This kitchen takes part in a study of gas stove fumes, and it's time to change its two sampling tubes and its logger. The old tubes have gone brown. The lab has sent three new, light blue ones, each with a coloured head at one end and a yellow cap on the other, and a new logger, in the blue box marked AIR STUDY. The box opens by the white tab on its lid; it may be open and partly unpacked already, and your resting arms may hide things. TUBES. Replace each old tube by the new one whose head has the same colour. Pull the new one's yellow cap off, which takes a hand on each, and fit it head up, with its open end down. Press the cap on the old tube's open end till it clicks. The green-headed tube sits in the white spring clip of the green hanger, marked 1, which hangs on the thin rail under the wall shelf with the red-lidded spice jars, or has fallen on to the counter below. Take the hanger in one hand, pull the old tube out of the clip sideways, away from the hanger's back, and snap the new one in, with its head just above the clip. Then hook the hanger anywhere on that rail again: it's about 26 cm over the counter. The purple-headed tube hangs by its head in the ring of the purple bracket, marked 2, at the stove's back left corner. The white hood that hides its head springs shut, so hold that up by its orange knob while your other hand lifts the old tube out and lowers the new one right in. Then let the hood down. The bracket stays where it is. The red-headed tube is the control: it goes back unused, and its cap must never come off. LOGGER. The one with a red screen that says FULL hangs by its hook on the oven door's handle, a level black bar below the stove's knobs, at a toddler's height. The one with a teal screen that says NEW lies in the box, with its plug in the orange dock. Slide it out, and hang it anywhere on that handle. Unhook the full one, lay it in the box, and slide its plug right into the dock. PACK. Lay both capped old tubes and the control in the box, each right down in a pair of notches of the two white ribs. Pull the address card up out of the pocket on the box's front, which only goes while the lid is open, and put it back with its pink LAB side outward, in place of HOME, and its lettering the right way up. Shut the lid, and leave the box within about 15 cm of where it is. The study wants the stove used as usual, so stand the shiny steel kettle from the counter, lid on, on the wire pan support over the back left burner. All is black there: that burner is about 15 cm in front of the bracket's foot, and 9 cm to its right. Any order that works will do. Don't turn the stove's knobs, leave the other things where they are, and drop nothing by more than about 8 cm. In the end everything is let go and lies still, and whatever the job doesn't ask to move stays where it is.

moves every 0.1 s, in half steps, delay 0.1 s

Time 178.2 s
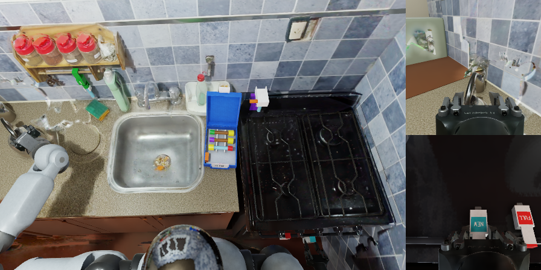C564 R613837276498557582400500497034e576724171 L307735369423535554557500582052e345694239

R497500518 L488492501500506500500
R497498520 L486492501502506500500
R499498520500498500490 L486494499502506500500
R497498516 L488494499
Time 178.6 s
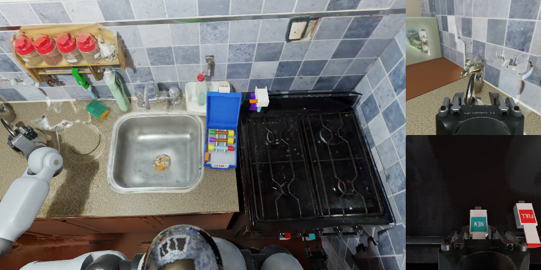C564 R613837279497557582400500497034e577725172 L305736368426535557561501579052e346696235

R498500508 L490494503502504502500
R498502504e514496505 L488494507502506502500
R500504502e514496505 L482498503502506500500
R500504500 L482498503502506500500
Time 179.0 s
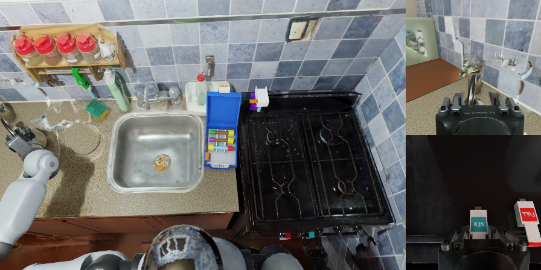C564 R613837281497557582400500496034e579725172 L303736369428534561565500576052e346697233

R500504500 L482498503500506500500
R500504502 L484496505500506500500
L482496503502504500500
R500504502 L482498503502504500500
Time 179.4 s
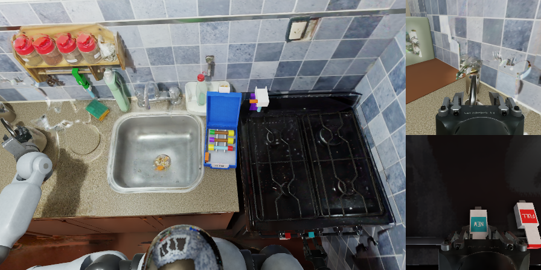C564 R612838280497557582400499497034e579725173 L300736370431535564568500573052e346698230

L482498503500506502500
R500502500 L482498503500506502500
R500502500 L482500503502506500500
R500504500 L488498501
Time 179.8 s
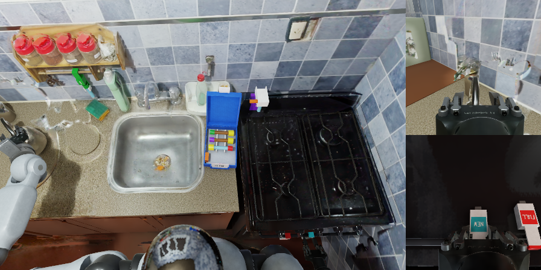C564 R612839280497557582400500497034e579725173 L297737371434534567571500570052e346698229

L488500503
L489500509
R500502502 L489500511
L487504511
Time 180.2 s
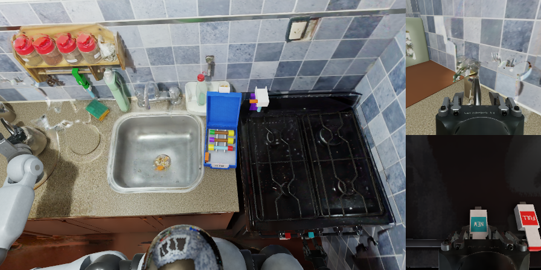C564 R612839280497557582400500497034e579726173 L295737372434534567571500570052e346698230

R500502502 L489504513
R500502500 L487504511
R500504500 L489504509
R500504500 L489504509
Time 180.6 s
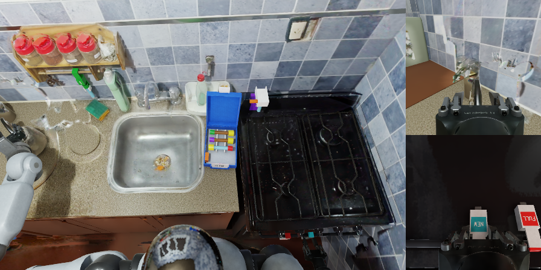C564 R613839280497557582400500496034e579726173 L293738374434534567571500570052e346697232

L489504511
R500502500 L489504511
R500504500 L487504511
L487504511
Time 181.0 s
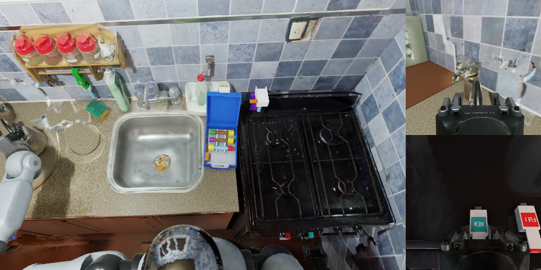C564 R613840280497557582400500496034e579726173 L291739376434534567571500570052e346696234

R500502500 L487504511
R500502502 L489504511
R500504502 L489504511
L489504511
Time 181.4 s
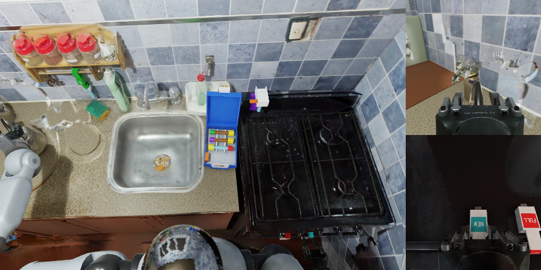C564 R613840281497557582400500496034e579727174 L289740378434534567571500570052e346695236

R500508498 L492502506
R500512500 L496500502
R500512500
R500506500
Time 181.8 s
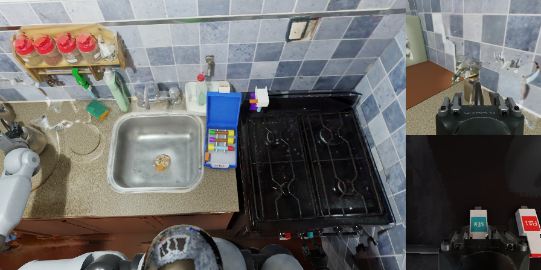C564 R613842281497557582400500496034e579728174 L288740378434534567571500570052e345695237

hold
hold
hold
R500500500500500500516 L500500500500500500460
R500500500500500500516 L500500500500500500460
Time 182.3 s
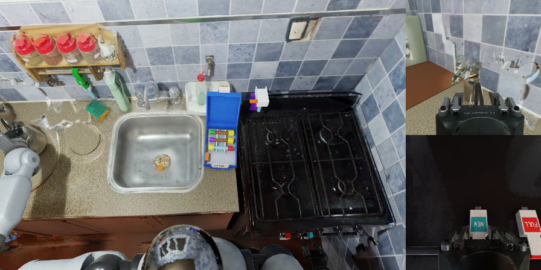C564 R613842281497557582400500496039e579728174 L288740379434534567571500570032e345695238

R500500500500500500515 L500500500500500500460
R500502500500500500505 L500500500500500500478
L500500500500500500484
L500500498500500500484
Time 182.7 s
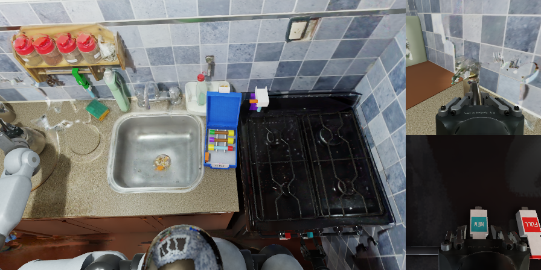C564 R613842281497557582400500496049e579728174 L288740379434534567572500570016e346695237

L500500498500500500484
R496472460 L510456495500504500490
R493446421 L521410491500506500490
R468460434 L538400496504510500490
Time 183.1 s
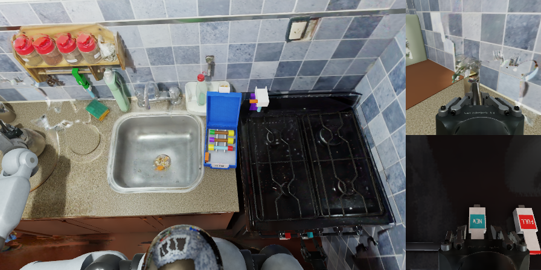C564 R612837273496557582400500496049e577724172 L289736375435537567572502569017e346697234

R440480472 L556414505508516502490
R422486497 L560440500504516500490
R448492495 L538456500504510500490
R450494497e494480492 L548462505506512502490
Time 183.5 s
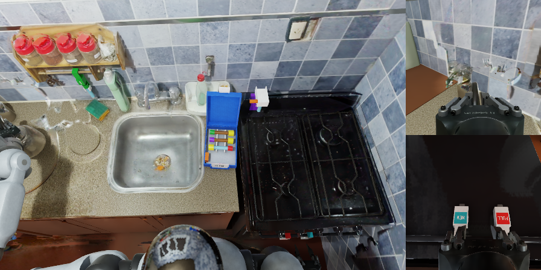C564 R600835269496557582400500496049e571717166 L299725375442536573578500562016e347700227

R438494498e496476492 L564478498504514502490
R418494499 L576480497504518500490
R446494501 L556476503504514500490
R478496501e512488501 L552476499504512502490
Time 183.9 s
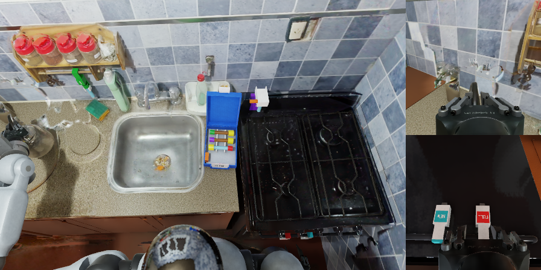C564 R588834269496557582400500496049e570714165 L311725374449536578584500554016e348702223

Re526488506 L564478496504514502490
L580480497504518502490
L554480501504514502490
L552480499504512500490
